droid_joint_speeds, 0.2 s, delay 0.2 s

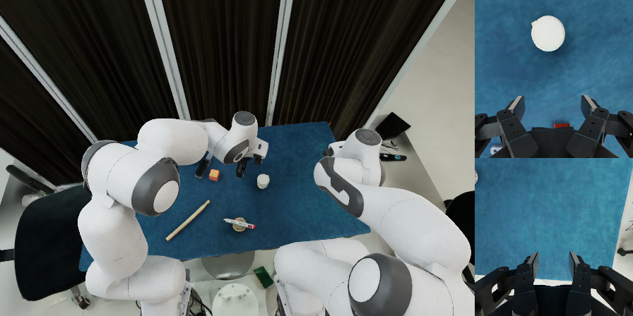R joints 0 -34 -32 -166 -24 133 -64, 286 -400 193, 0 0 -100, 15 -99 0, 39. L joints -7 17 -30 -129 13 142 19, 429 -76 122, -1 0 -100, -94 35 1, 71. Camera -112 -14 1137, 50 -3 -86, -8 -100 0

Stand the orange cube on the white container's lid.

[0.00, 0.00, 0.00, 0.00, 0.00, 0.00, 0.00, 0.53, 0.25, -0.05, 0.12, -0.18, -0.04, 0.15, 0.39, 0.16]
